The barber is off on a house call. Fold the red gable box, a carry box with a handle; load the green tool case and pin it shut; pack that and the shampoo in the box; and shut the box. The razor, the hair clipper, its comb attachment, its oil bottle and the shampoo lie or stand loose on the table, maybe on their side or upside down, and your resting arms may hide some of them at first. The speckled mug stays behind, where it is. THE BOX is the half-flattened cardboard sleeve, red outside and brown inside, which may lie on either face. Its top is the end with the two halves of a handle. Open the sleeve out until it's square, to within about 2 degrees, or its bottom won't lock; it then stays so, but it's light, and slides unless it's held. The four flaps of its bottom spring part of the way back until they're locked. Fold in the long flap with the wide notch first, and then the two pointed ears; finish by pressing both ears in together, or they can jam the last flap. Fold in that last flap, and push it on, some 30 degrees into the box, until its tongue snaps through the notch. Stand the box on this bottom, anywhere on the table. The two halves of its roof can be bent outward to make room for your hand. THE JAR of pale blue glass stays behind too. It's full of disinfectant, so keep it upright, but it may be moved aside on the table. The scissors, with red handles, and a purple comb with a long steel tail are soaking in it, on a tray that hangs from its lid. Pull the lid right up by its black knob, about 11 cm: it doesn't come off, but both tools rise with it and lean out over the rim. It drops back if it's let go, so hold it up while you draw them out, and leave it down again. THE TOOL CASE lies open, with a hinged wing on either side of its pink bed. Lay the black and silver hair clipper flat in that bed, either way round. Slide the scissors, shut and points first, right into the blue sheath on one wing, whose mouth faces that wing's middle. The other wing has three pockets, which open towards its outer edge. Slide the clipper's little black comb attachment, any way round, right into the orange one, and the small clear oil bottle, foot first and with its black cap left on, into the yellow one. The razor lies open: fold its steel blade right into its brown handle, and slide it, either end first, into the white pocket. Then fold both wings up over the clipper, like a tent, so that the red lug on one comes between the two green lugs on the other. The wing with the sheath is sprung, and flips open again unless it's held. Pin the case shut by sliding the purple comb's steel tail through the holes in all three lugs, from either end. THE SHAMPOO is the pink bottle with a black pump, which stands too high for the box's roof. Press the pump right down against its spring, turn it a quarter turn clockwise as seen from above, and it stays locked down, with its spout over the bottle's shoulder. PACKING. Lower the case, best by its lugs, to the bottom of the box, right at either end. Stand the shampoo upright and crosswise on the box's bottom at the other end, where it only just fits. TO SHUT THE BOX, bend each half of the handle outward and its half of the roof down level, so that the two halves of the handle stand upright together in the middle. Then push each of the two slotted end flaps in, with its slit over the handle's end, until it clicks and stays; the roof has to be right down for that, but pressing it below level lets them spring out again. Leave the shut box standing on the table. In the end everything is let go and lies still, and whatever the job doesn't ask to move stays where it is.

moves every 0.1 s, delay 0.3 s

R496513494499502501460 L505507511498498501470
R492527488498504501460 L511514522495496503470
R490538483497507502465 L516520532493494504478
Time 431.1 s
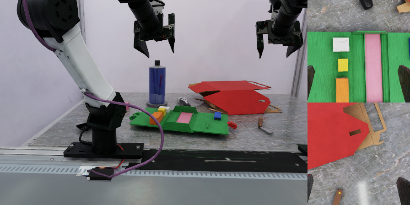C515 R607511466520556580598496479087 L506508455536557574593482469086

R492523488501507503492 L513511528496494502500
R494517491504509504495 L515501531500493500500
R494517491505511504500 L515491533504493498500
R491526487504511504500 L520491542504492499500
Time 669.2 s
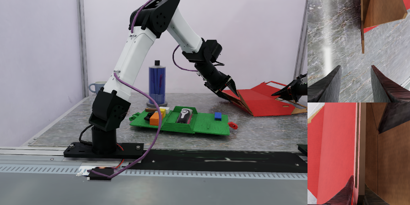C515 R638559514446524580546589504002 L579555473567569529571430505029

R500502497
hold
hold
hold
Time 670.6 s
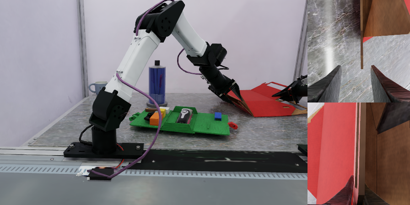C515 R639560513446524581545589504002 L584560473565570528572431505029

R501498501 L508501504
R501498501 L510502505
R500498501 L510504504
R501498501 L509503502
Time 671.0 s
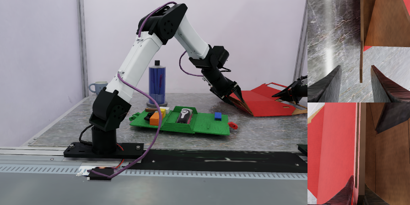C515 R638560513446524581545589503002 L585562474565570529572431505029

R501498501 L506501501
R501498501 L505498501
R501498501 L504496501500499499470
R501498501 L504496501500499499470
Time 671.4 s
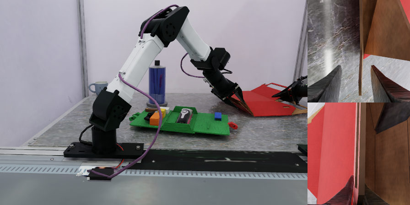C515 R638560513446525580545589503002 L587563475565570529572431505029

R501498501 L504498501500499499481
R501497502 L501502498
R501498502 L501502498
R501498502 L501502499
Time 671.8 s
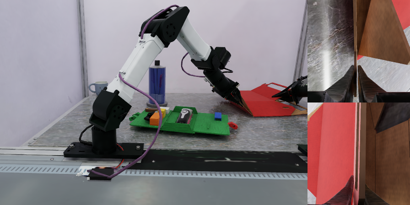C515 R638560513446525580545589503002 L588562475566569530571430506002

R501498502 L501502499
R501498502 L500502499
R500498502 L500502499
R501498502
R501498502
R500498502
R500498501
R500498501
R500498501
R500498501
R500498501
R500498501
R500498501
R500498501
R500498501
R500498501
R500498501
R500498501
R500498501
R500498501
R501498501
R501498501
R501498501
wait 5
R500492499 L499502499
R501485496 L498504498499500501499
R501479493 L497506498499500502499
R501478489 L495509496498500503499
R501482485 L494511495497500504499
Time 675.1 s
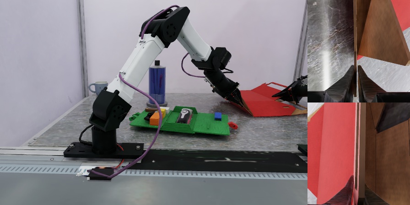C515 R638559513446524580545589504002 L589562476566569531571429506002

R502488482 L492512494497500505498
R504491480 L491512495496499505499
R505492478 L491513495496499505499
R506493476 L490513497496499505499
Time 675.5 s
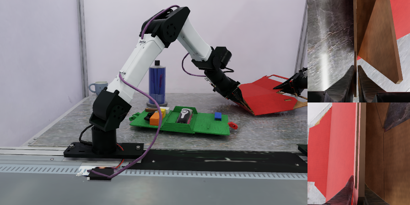C515 R638550512446523581546589505002 L590561476567567531569428504002

R506493474 L488513498497499505499
R506494473 L487513500497498506499
R506494472 L487513500497498506499
R507496470 L488513500498498506499
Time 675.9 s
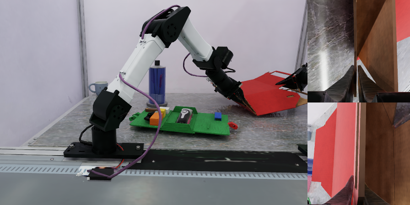C515 R638544508447524582546589504002 L591561474568567530569428504002

R508497470 L488512501498498505499
R509498469 L489511502499498504499
R508498469 L490510502499498504499
R509499469 L491508503499498504499
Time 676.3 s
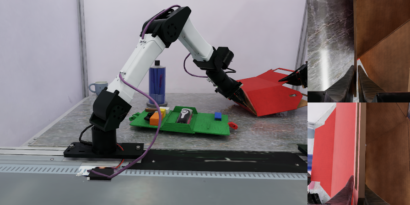C515 R639540502447524581545589502002 L591562473568568529570428505002

R510498469 L493506504500498503499
R509501476 L493505504500498503499
R508503477 L493505504500498503499
R507503477 L493505504499497502498
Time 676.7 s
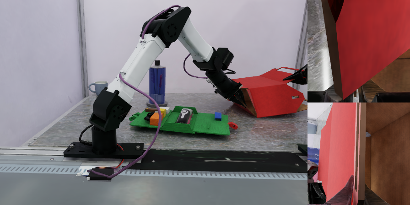C515 R639537495447525581545589502002 L590563473567568528570429505002

R507503475 L494505505499497502498
R506502478 L494504505498496502498
R505503480502497501499 L494504506498495502498
R504503481502496501499 L494504507498494502498
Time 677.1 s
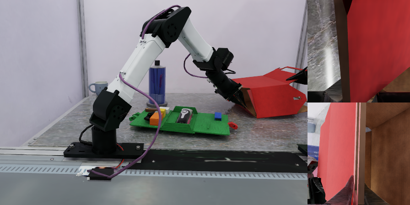C515 R640537491449526582546589500002 L590563472568569527571430501003

R504503479502496501499 L494504507498494502498
R504503478502496501499 L494503507498494502498
R503503477502496501499 L494503508498494502498
R502503480503495501499 L494503508498494501498
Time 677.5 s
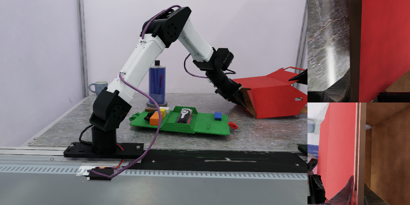C515 R641537489449527582546589499002 L590563472568569527571430501003

R501503483503495501499 L494503509498493501498
R501503486503495501499 L494503509498493501498
R500503486503495501499 L494503509498493501498
R500503486503495501499 L493503510498493501498
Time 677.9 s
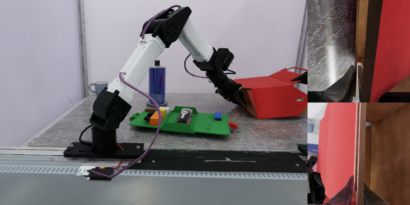C515 R642537486450528582546589498002 L590563471568569526571430500003

R500503487503495501499 L493503510498493501498
R500503487503495501499 L494503509498493501498
R500503487503495501499 L493503510498493501498
R500503487503495501499 L493503510498493501498
R499502488503495501499 L494503510498493501498
R497500491504494501499 L494503510498493501498
R495499494504494501499 L494503510498492501498
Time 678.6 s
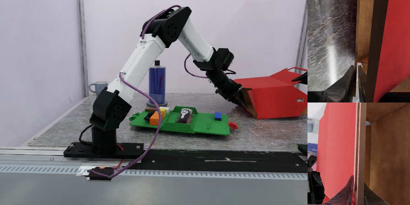C515 R643538485450528582546589498002 L590563471568569526571430500003

R495498494504494501499 L494503510498492501498
R495498495504494501499 L494503510498492501498
R495500498503496500499 L497502505499496501498
R496503501502497500499 L500500500500500500498
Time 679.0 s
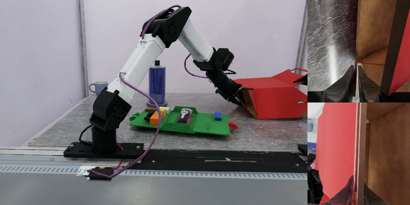C515 R643538484451528582546589498002 L590563471568569526571430499003

R496504504501499500499
R497506507500500500499
R497507507 L499500501500499500524
R497506507 L499500501500499500524
R497506506 L501499501500500499520
R497508505 L515484501503503493500
R496509505 L522476501505504490500
R496509504 L522477501505504490500
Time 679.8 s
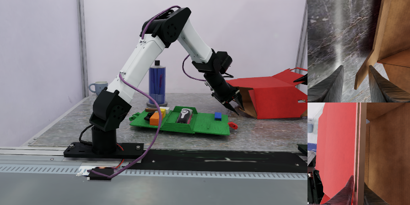C515 R644537485451527583546589498002 L585569471561575525577436505025

R496509504 L520477503505503490500
R497509503 L515473502505503491500
R497510502 L508471500504503492500
R496508501 L500470497503502494500
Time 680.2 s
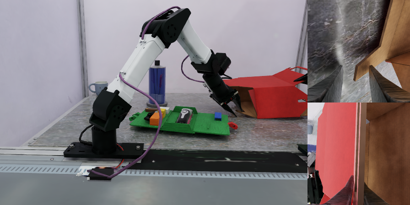C515 R644537485452527584547588499002 L584569471561575526577436505026

R496505500 L494468496503501495500
R496501500 L494469497503501495500
R497500499 L492468497504501495500
L491471498504501495500
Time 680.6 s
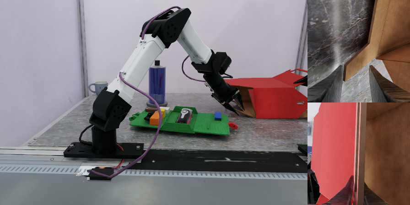C515 R644539486452528583546589497002 L585568470563574525575434504026

L489473496503500496500
L493474498503500496500
L494474501503500496500
L493476501503500496500
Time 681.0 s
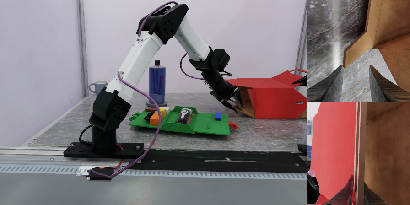C515 R644539486452528583546589497002 L583565468564573524575434503026

L490478499503500497500
L488478499503500497500
L490477500503500496500
L493478502503500496500
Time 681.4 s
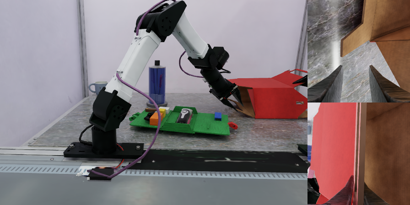C515 R644539486452528583546589497002 L582563467564573524574433502026

L495480502503500496500
L497482502503500497500
L497482502503500497500
L497482502503500497500
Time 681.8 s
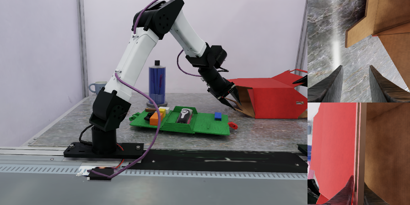C515 R644539486452528583546589497002 L580561467564573524574433502026

L497483502502499497500
L498488503502499497500
L500495502
L500503500
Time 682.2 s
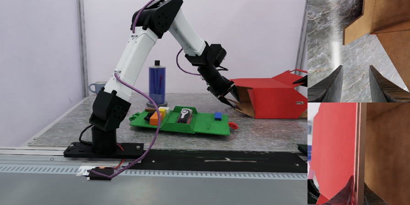C515 R644540486452528583546589497002 L580558467566571525573432501026

L500506499
L500505499
L501504499
L501504499
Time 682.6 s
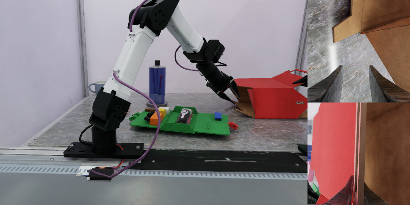C515 R644540486451528583546589497002 L580556468567569527572430500026

L501504499
L501504500
L500504500
L500504500
L500504500
L500504500
L500504500
L500504500
L500503500
L500503500
L500502500
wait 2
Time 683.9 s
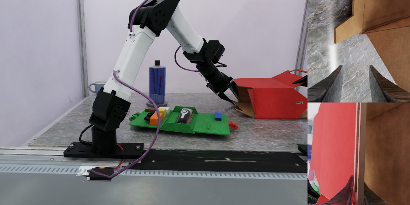C515 R644539486451528583546589498002 L580556468567570527572431501026

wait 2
L498504502499503494500
L495508504499506488500
L493513505498509482500
L491516507497510480500
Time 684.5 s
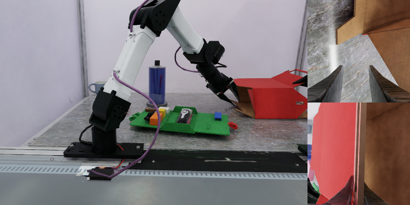C515 R644540486451528583546589497002 L580557468567569526572430501026

L494512506498512477500
L498505504500514475500
L507498501502511480500
L514495499502508486500
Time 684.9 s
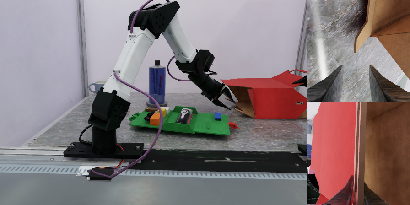C515 R644540486451528583546589497002 L576564470578560519561421502026

L519493498503506491500
L521493498502504494500
L524495499502504496500
L524494501503503496500
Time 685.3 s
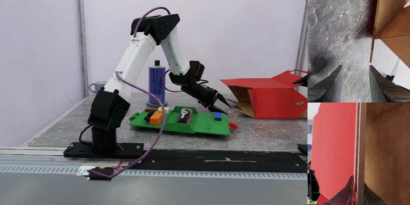C515 R644540486451528583546589497002 L576567472586549514549413500026

L520492502503502496500
L520494502503501497500
R497500499 L521495502503501498500
R497501499 L523496502504501498500
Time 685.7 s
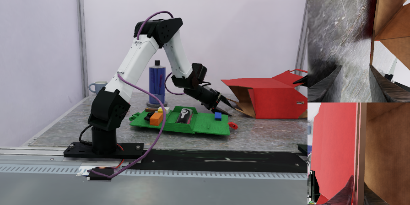C515 R644539486452527583547588498002 L579568472588547511547412499026

R495501499 L522497501504501498500
R494501498 L520497500504500499500
R492501498499497501499 L519497499504500499500
R492501497499497502499 L519495499504500499474
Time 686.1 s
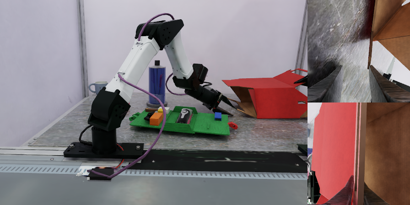C515 R646539486454527584547588497002 L581568472588546510546411499026

R492501497499497502499 L519494499504500499474
R492501497498497502499 L519493498504500499484
R491501497498497502499 L517490499504500499500
R491501497498497502499 L517488498504500498500
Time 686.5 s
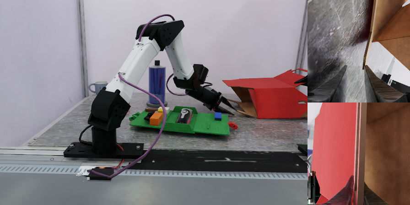C515 R646539486454527585548588497002 L582569473588546510547411499000

R491502497498497502499 L518486498504501498500
R491502497498497502499 L518486498504501498500
R492501497498497502499 L517486498504501498500
R492501497498497502499 L517485498504501497500
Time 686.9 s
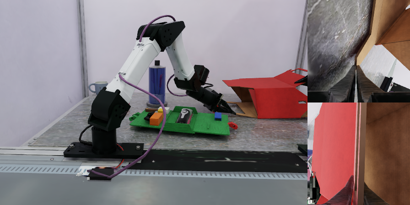C515 R646539486454527585548588497002 L582570473587547511547412500000

R491501497498497502499 L517485498504502497500
R492501497498497502499 L517485498504502497500
R492501497498497502499 L517485498504502497500
R492501497498497502499 L517485498504502497500
R492501497498497502499 L517485498504501497500
R492501497498497502499 L518485498504502497500
R492501497498497502499 L518485498504502497500
R492501497498497502499 L517485498504502497500
R492501497498497502499 L517485498505502497500
R492501497498497502499 L508489498505502497500
R492501497498497502499 L500492499505502497500
R492501497498497502499 L495495499504502497500
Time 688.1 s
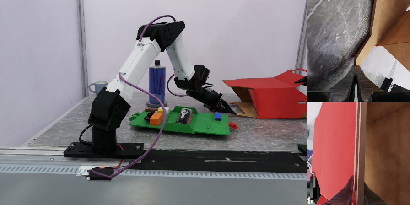C515 R646539486454527585548588497002 L582570473587548511548412500000

R492501497498497502499 L494496498504502497500
R492501498499497501499 L492489497504502498526
R495499499 L492482496504502498526
R497499499 L491475496505502498523
R501499500 L485480494
R505498501 L488481497
